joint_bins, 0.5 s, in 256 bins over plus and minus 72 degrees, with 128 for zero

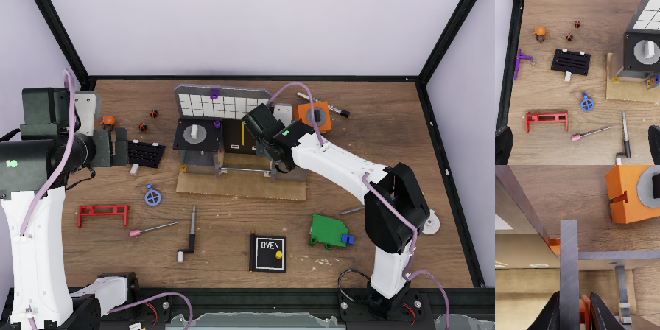R joints 41 107 87 -42 28 39, 390 -57 152, 63 -9 -77, -10 -99 4, 17. L joints 2 67 101 -84 2 1, 236 311 365, 64 -1 -77, 1 -100 2, 96. Camera -178 25 979, 51 -1 -86, 0 -100 1

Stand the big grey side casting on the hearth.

129 129 129 128 127 128 0 128 128 128 128 128 128 254
